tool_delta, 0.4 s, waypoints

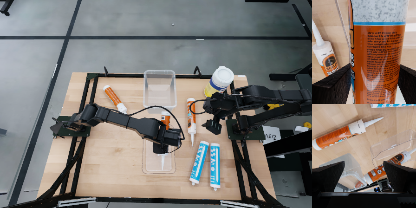R 235 701 235, -41 91 0, -37 -17 -91, 79. L 43 788 182, 29 93 23, -95 26 15, 47. Camera 920, 0 92 40, 100 0 0

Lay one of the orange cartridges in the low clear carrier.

R500500500500500500501 L563497506501504499478
